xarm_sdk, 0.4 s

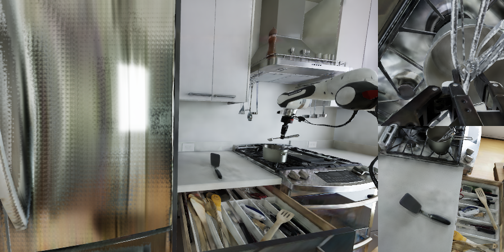R 616 -288 226, 12 7 -99, -48 88 0, 23. Camera -57 720 380, 94 -34 -9, -33 -94 3
arm.set_servo_cartesian([615.7, -288.4, 226.0, 179.9, 7.9, -151.2])
arm.set_gripper_position(225)

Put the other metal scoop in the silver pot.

arm.set_servo_cartesian([622.0, -281.0, 185.9, 180.0, -2.7, -151.2])
arm.set_gripper_position(3)
